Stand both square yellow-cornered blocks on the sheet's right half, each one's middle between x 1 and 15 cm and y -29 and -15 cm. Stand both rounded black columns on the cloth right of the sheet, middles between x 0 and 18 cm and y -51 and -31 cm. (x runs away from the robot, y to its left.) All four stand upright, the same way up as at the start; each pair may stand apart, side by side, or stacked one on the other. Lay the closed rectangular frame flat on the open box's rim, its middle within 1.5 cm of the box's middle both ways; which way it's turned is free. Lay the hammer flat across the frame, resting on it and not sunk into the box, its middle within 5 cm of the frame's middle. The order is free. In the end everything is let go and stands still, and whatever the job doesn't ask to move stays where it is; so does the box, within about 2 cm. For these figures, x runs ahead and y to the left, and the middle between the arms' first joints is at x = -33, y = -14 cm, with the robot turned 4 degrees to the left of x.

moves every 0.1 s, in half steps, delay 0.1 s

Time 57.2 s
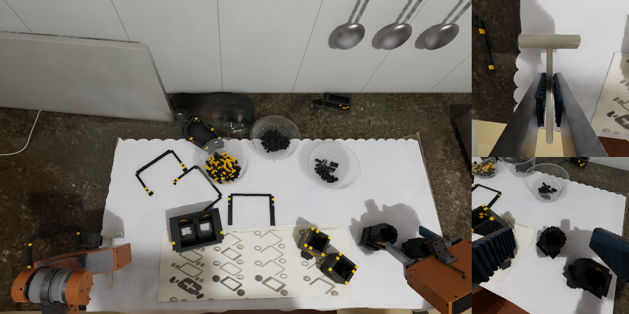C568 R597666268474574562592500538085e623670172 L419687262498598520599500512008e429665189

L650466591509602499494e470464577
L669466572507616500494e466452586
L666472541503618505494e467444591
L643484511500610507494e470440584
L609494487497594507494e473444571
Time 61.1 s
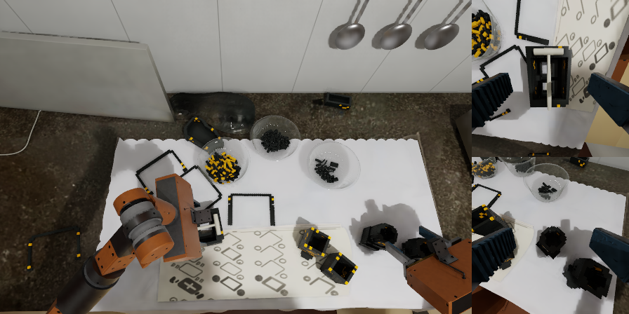C568 R597666268474574562592500538085e623670172 L476669275519598504521500402088e419641224

hold
hold
hold
hold
hold
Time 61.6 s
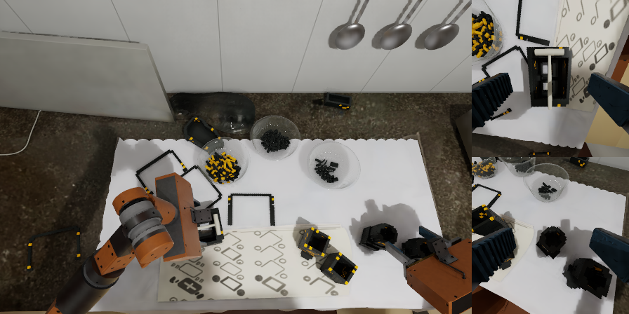C568 R597666268474574562592500538085e623670172 L476669275519598504521500402088e419641224

hold
hold
hold
hold
hold
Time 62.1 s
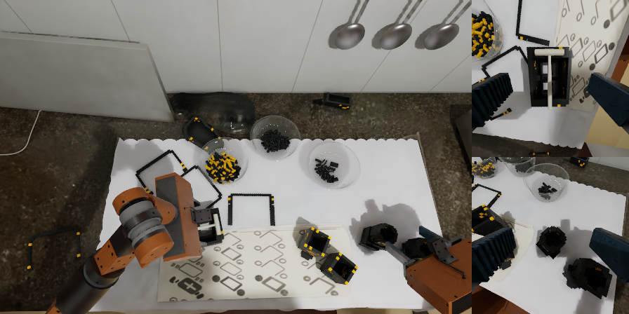C568 R597666268474574562592500538085e623670172 L476669275519598504522500402088e419641224

hold
hold
hold
hold
hold
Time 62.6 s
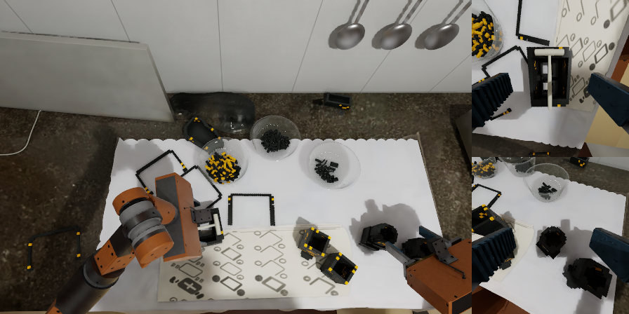C568 R597666268474574562592500538085e623670172 L476669275519598504522500402088e419641224

done
